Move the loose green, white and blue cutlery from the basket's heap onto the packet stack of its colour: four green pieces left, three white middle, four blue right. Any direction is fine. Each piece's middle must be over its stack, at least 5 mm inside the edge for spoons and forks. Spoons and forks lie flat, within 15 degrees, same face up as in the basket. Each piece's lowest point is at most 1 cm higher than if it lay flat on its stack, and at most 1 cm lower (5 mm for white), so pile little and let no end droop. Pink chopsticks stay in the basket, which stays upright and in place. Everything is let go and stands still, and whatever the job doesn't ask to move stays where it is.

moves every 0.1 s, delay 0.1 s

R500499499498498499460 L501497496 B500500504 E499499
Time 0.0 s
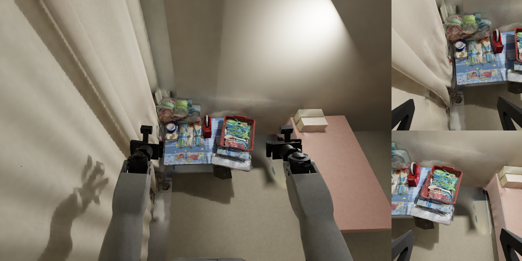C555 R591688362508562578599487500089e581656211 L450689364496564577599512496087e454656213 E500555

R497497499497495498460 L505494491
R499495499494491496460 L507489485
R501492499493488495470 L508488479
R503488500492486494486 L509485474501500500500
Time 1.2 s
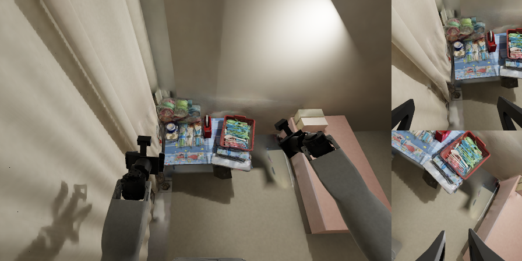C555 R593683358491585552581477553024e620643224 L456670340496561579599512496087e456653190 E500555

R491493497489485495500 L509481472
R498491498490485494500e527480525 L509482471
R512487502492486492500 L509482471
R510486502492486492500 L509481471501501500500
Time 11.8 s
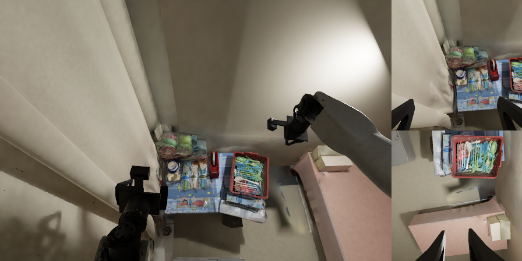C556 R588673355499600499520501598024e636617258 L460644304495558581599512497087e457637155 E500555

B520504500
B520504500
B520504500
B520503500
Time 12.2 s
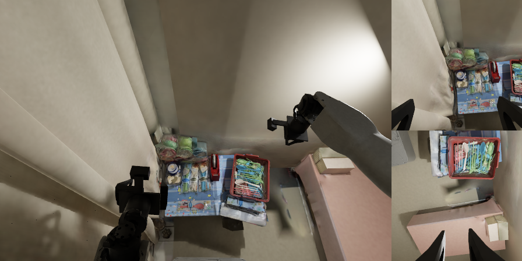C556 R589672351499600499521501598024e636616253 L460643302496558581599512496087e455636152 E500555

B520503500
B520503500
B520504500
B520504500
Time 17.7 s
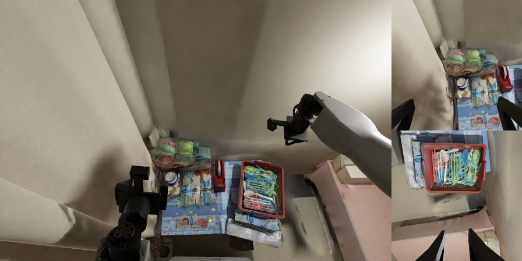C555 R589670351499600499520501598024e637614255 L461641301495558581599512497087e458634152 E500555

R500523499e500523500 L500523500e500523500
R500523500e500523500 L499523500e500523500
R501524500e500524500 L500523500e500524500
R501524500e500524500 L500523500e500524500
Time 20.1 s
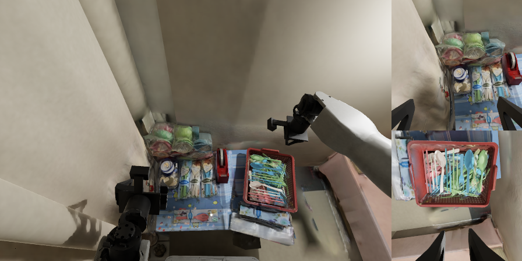C556 R589672351499600499520501598024e636616254 L461642301496558581599512496087e457636152 E500555

R500524500e500524500 L500523500e500523500
R500524499e500524500 L500523500e500523500
R500523500e500524500 L499523500e500523500
R500524500e500524500 L500523500e500523500
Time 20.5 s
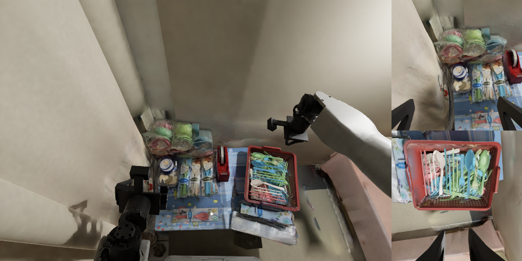C556 R595672350499600499520501598024e643616253 L467643300496558581599512497087e463636151 E500555

R500524500e500523501 L499523500e500523499
R499518499e500518500 L499517500e500517500
R500511500e500512500 L500511500e500511499
R499507499e500507500 L500506500e500507500
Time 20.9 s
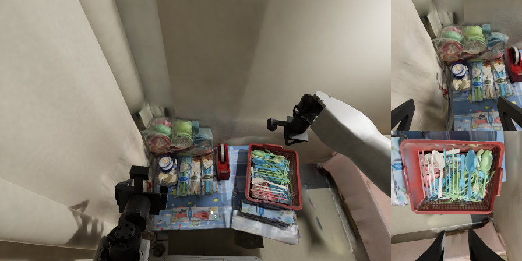C557 R585679352499600499518501598024e635623256 L458649299494558581599512499087e457642149 E500555

R499505500e500506501 L499505500e499507500
R500505500e501506501 L500505500e500508500
R500506500e500506501 L500505500e500507500
R500506500e500506501 L499505500e500506500
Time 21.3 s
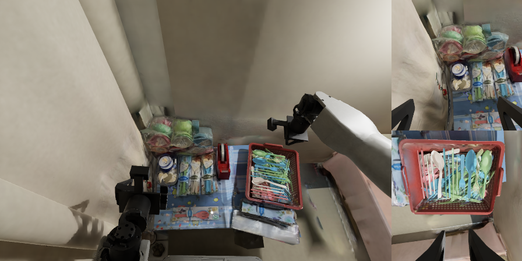C557 R585678352499600499518501598024e635622256 L458649299494558581599512499087e457642149 E500555

R500505500e500506501 L499505500e500506500
R499505500e500506501 L500504500e500507500
R500506500e500506501 L500505500e500507500
R500506500e500506500 L499505500e500506500
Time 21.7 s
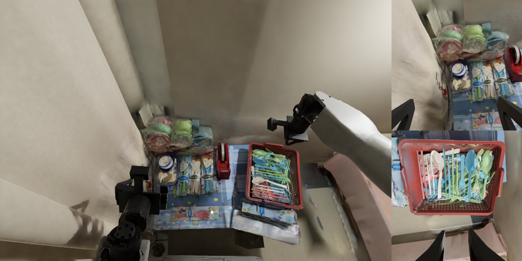C555 R589669353499600499520501598024e636613256 L461639304496558581599512496087e456633154 E500555

R499505500e500506501 L499505500e500506500
R500505500e500506501 L500504500e500507500
R500506500e500506501 L500505500e500507500
R499506499e500506500 L499505500e499506500
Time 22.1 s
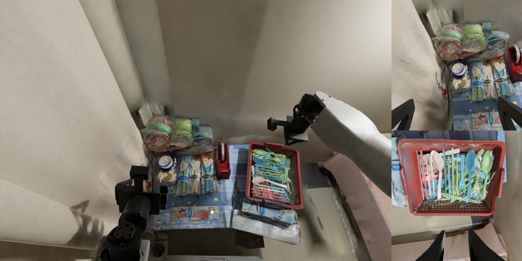C555 R589669353499600499520501598024e636613256 L461639304496558581599512496087e456632154 E500555

R499504499e500504501 L499504500e499505500
R500503500e501504501 L500502500e500505500
R500503500e500504501 Le500505501
R500503500e500504501 Le500505501
R500503500e501503501 Le500505501
R500503500 L500502500
hold
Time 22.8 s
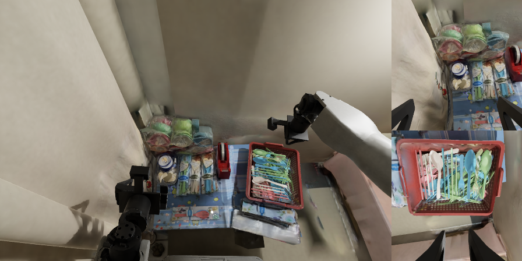C555 R589668353499600500521500598024e636613256 L461639304496558581599512496087e456633154 E500555

R500502500
L500502500
L500502500
L500502500
L500502500
R500502500
R500502500
R500502500
hold
L500502500
hold
hold
R500502500
R500502500
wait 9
R500509500e500509501 L500509500e501509500
R500516500e500516501 L500516500e500516500
R500521500e500521501 L499521500e500521500
R499523500e500523501 L499522500e500522500
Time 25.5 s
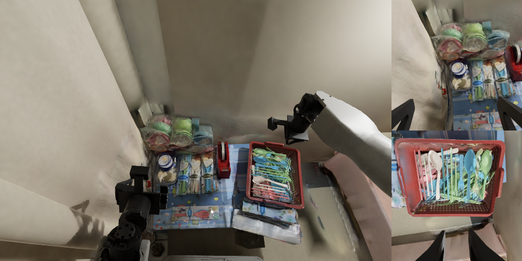C556 R591673354499600500520500598024e638617256 L462643303495558581599512497087e459637153 E500555

R499523500e500523500 L500523500e500523500
R500523500e500523500 L500523500e500523500
R501523500e500523500 L500523500e500523500
R500523500e500523500 L500523500e500523500
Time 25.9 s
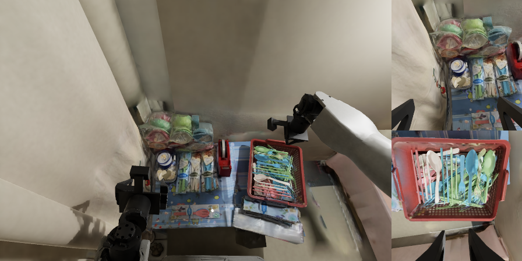C555 R589671354499600500519500598024e637615257 L461642303495558581599512497087e458635153 E500555

R500523500e500523500 L500523500e500523500
R500523500e500523500 L500523500e500523500
R500523500e500523500 L500523500e501523500
R500523500e500523500 L500523500e500523500
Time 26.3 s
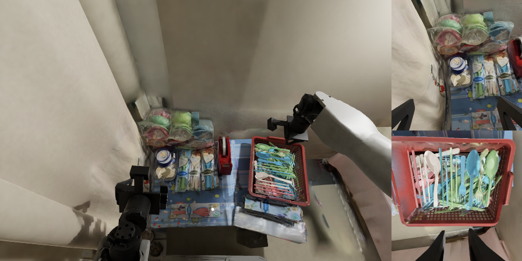C555 R591670355499600500519500598024e639614258 L463640304495558581599512498087e460634154 E500555

R500523500e500524500 L499523500e500523500
R500523500e500523500 L499523500e500523500
R500523500e500523501 L500523500e500523500
R500523500e500523501 L500524500e500523500
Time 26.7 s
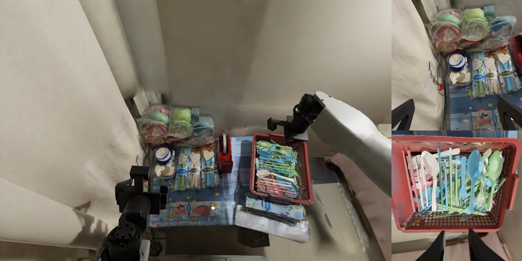C556 R593675348499600500520500598024e641619250 L465646297496558581599512497087e461639147 E500555

R500523500e500524500 L500523500e500523500
R500523500e500524500 L500523500e500523500
R500523500e500523500 L500523500e500523500
R500517500e500517501 L500517500e500517500
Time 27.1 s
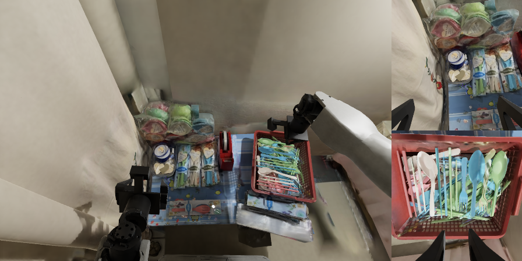C556 R586670354499600500520500598024e633614257 L457641304496558581599512497087e454633154 E500555

R500511500e500511501 L500511500e500511500
R500506500e500507500 L500506500e500507500
R500505500e500506501 L500505499e500506500
R499505499e501506501 L500505499e500507500
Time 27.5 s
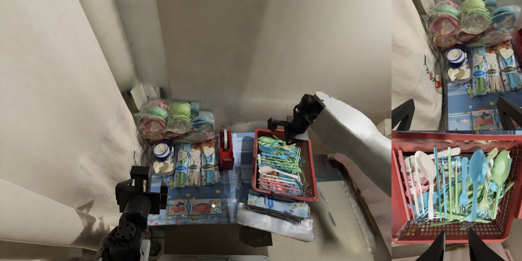C556 R590670351499600500521500598024e637613254 L461640302496558582599512496087e456633152 E500555

R499505499e500506501 L500506499e500507500
R499505499e500506501 L500505499e500506500
R499505500e500505501 L500505499e500506500
R500505500e500505501 L500506500e500506500
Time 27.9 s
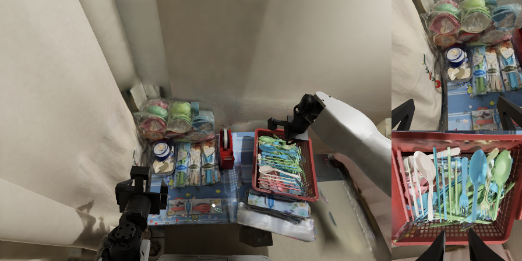C556 R589672351499600500521500598024e635616253 L460643302496558582599512496087e455636152 E500555

R499504500e500505501 L500505500e500505500
R499504500e500505501 L500504499e500505500
R499504500e500505501 L500504499e500506500
R499505500e501506501 L500505499e500507500
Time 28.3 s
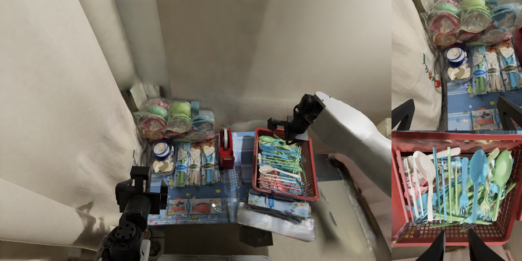C556 R589672351499600500521500598024e635616253 L460643302496558582599512496087e455636152 E500555

R500505500e500506501 L500506500e500507500
R499504499e500506500 L500505500e500506500
R499504499e500505501 L500504499e500506500
R499504499e501506501 L500504499e500507500
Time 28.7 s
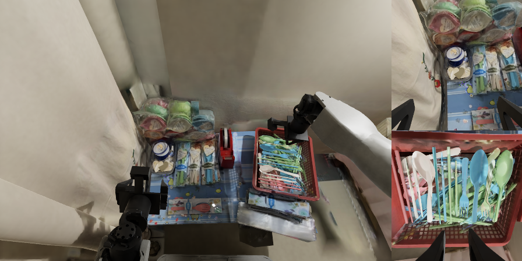C555 R590672353499600500521500598024e636616255 L461643303496558582599512496087e457635153 E500555

R500504500e500505501 L500504500e500506500
R499503499e500504501 L500504500e500504500
Re500502501 L500502500e500503500
Re500502501 Le500503500
Re500502501 Le500503500
hold
hold
R500502500
L500502500
hold
hold
hold
L499502500
hold
L500502499
L500502499
hold
L500502500
L500502500
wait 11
R502506506
R504510512500500499500
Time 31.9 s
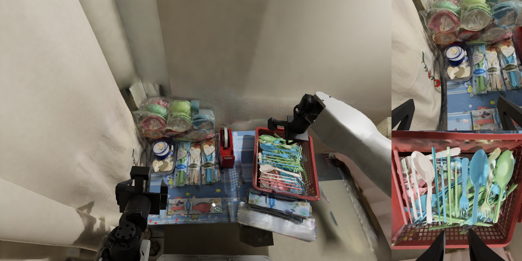C555 R590672353499600500521500598024e636616255 L461643303496558581599512496087e457635153 E500555

R506516520
R506518526501501500500
R507520531e484501521
R507521531e483500523
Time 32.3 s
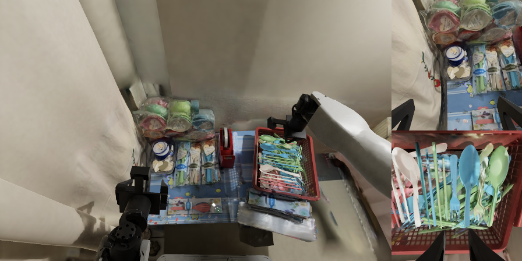C555 R593679359500600499521501598024e632617259 L461643303496558581599512496087e457635153 E500555

R508516528
R506518528501501500500
R505524526 L500502500
R504526523
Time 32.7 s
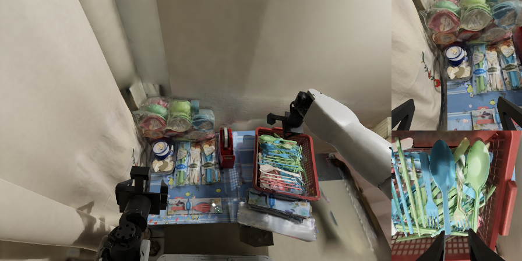C555 R597686370500600500522500597024e626617266 L461643303496558581599512496087e457635153 E500555

R500527514
R499526509
R499524505499501500500
R499516502
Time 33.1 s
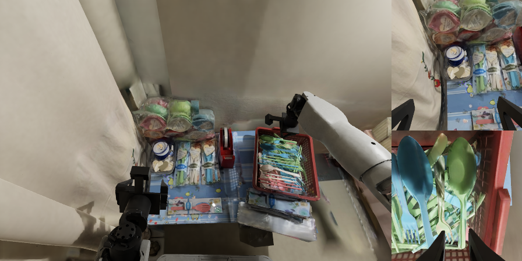C555 R599696375500600500523500597024e618619271 L461643303496558581599512496087e457635153 E500555

R498512502
R499512502
R498512502
R498511500
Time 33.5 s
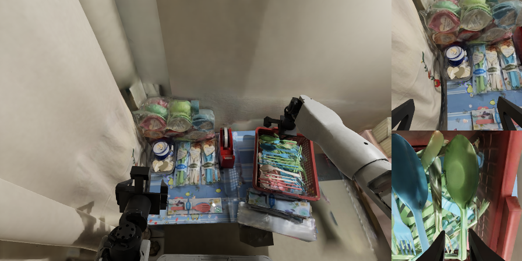C555 R599701376500600499524501597024e615620272 L461643303496558581599512496087e457635153 E500555

R498510500
R499510500
R499509501
R499508501
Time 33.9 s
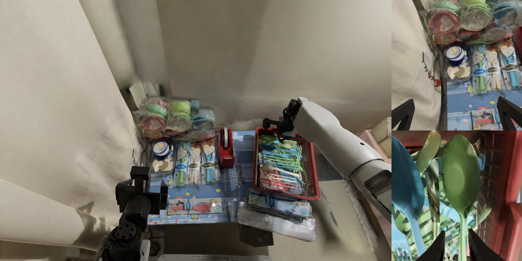C555 R599703376500600499524501597024e614620273 L461643303496558581599512496087e457635153 E500555

R499508501
R499506500
R498504500
R498503500
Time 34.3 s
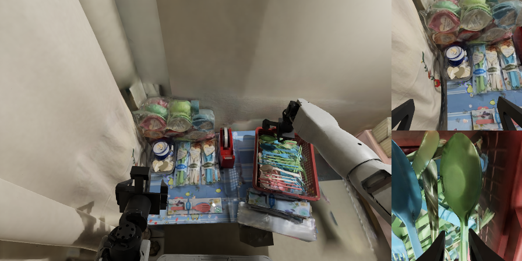C555 R599705376500600499524501597024e613621273 L461643303496558581599512496087e457635153 E500555

R499502500
R499502500
R499502500
hold
R499502500
R499502500
R500502500
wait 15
R501502502
R501503504
R501505504
R500504505
